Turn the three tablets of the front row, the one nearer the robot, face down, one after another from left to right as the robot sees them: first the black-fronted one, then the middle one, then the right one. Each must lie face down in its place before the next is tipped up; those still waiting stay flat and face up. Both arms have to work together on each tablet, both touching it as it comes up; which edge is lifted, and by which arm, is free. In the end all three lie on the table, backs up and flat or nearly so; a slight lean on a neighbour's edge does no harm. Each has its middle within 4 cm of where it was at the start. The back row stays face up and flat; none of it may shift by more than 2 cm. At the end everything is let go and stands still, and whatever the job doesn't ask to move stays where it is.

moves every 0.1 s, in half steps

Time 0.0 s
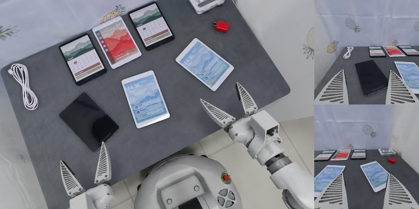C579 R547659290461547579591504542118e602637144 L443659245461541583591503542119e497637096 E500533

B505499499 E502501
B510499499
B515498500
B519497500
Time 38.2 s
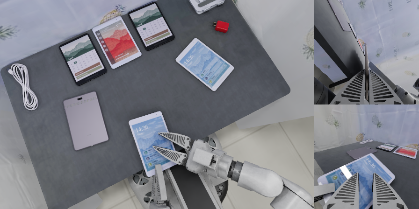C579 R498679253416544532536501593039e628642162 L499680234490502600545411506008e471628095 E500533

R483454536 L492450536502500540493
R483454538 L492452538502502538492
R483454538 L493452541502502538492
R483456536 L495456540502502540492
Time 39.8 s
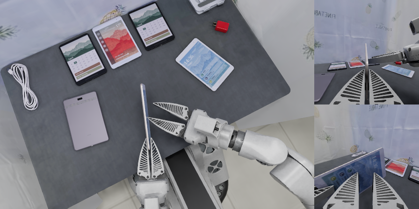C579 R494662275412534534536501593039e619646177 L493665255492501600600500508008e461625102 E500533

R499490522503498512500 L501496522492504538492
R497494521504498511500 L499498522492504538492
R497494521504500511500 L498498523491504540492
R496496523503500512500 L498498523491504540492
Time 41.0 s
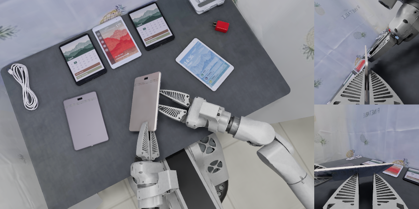C579 R497671289408519535536501593039e615647182 L490670267495519598565575488008e451622116 E500533

R500506520 L493496521490508537492
R512502517 L493496521492508538492
R526498514 L493494521494508537492
R547498513 L491494520494508537492
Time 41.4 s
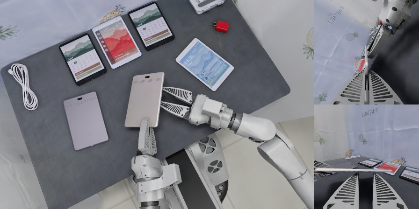C579 R501673292408518535536501593039e616647184 L490671270496525597541588479008e448622124 E500533

R559502509 L489496519493508539492
R565498507 L490496517493510539492
R566494504 L488494517496510538492
R563496502 L487498514497510536492
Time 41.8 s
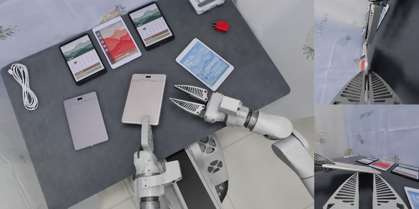C579 R514674293408518535536501593039e621646183 L489672272496530595515595471008e445620131 E500533

R553498500 L490502513498508534492
R535500500 L491500509498506523492
R528504502 L494500508500504515492
R526506501 L498504505501504516492
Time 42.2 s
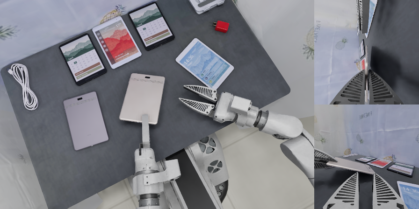C579 R521675294408518535536501593039e625645182 L488674274495531595498595469008e444619135 E500533

R523506502 L499508502501504513492
R519502502 L498504504500504509493
R516500503 L499502502501504507492
R511498500 L502502501501502507492
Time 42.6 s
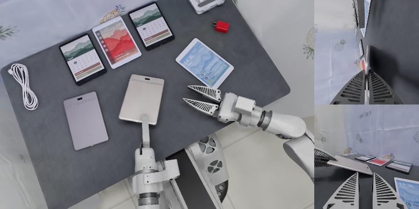C579 R525677294408518535536501593039e626645182 L487676274495531595492595468008e444619136 E500533

R511496500 L504504502
R511496500 L501506503
R510496502 L501508503
R510494502 L504510502
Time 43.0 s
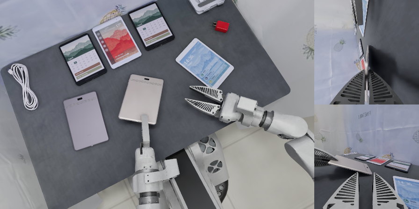C579 R526678294408518535536501593039e626645182 L487677274494530595490595469008e445620136 E500533

R505492502 L505508498
R502492501 L506506496
R502492501 L505504498
R502492501 L505504498
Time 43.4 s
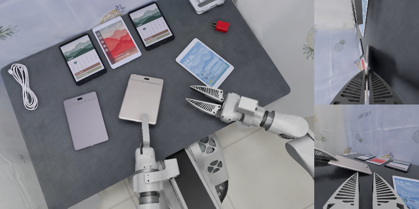C579 R527678294408518535536501593039e626645182 L487677274495530595490595469008e445620136 E500533

R502492501 L505504498
R500496500 L505504498
L503504499
hold
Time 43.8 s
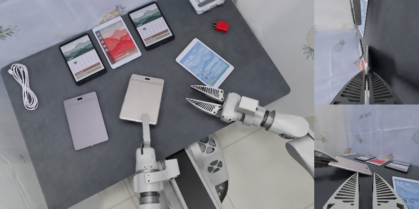C579 R527677294408518535536501593039e626645182 L487677274495530595490595469008e445620136 E500533

hold
hold
L500500500500500500540
L500500500500500500540
L500500500500500500540
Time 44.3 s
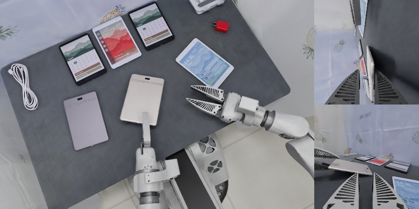C579 R527677294408518535536501593039e626645182 L487678274495531595490595469046e445620136 E500533

L500500500500500500540
L500500500500500500540
L500498500500500500540
L500498500500500500524
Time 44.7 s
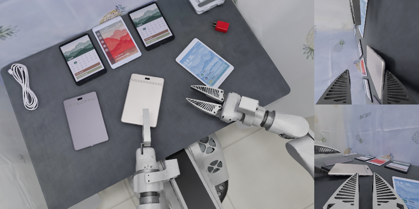C579 R527677294408518535536501593039e626645182 L487678274495531595490595469101e445620136 E500533

L500498500500500500510
hold
hold
hold
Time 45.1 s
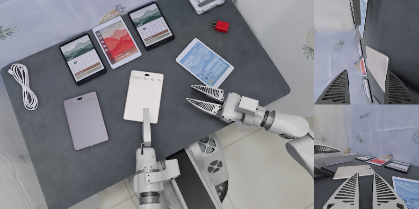C579 R527677294408518535536501593039e626645182 L487678274495531595491595469106e445620136 E500533

L500498491
L500498480
L501500470
L500502465
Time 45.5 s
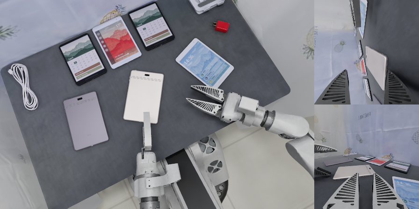C579 R527677294408518535536501593039e626645182 L488677270496531595490595469106e444619134 E500533

L499500462
L499494462
L500482467
L499472473
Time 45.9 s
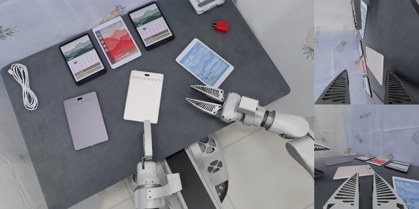C579 R527677294408518535536501593039e626645182 L489674264496530595490595469106e443617130 E500533

L498464479
L498458486
L497474492
L496492498
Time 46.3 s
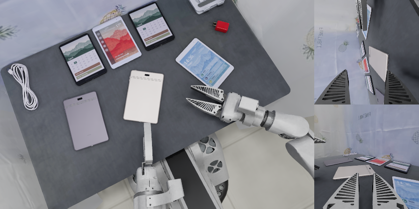C579 R527677294408518535536501593039e626645182 L489668261496531595491595469106e441614128 E500533

L496498500
L496498500
L496498500
L496500500
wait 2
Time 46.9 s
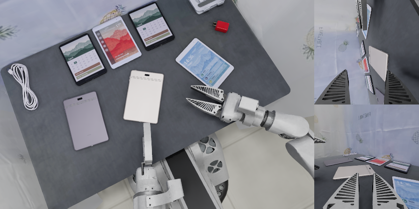C579 R527677294408518535536501593039e627645182 L489668261495531595490595469106e441614129 E500533

R511494496489504506500 L509502515500500489460
R522488490479508512500 L519504526500500476460
R532494477472508514500 L536508541499502469460
R539500472469510515500 L547510552500502467477
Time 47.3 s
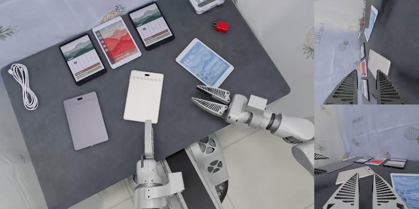C579 R533674293409515538540518590039e628644177 L492670267500532595507595468047e442616130 E500533

R543502469468510516500 L550508560500502465486
R543506469468510516500 L551508561499502464500
R529506476478506510500 L536504541500502476500
R527506475480506511500 L536502543498502475500
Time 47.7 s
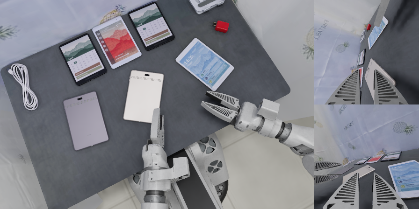C579 R540673288410512541543538582039e631643169 L500672277507532594526591467039e445621135 E500533

R538502475474508514500 L542510552496502470500
R528508477480506511500 L536502541499502478500
R529508476480506511500 L538502542497500477500
R538504475473508516500 L544508553494500469500
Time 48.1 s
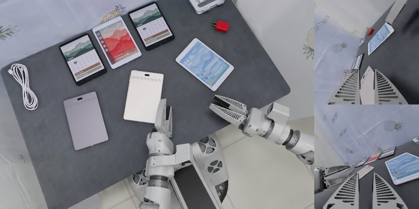C579 R548673285411510545543555572039e632641164 L507674286513533593543583464039e449625140 E500533

R528508477479504512500 L536502543497500477500
R528510477479504512500 L536502543497500477500
R539508476475508517500 L544508553493500468500
R528510477480506511500 L536502541496502476500
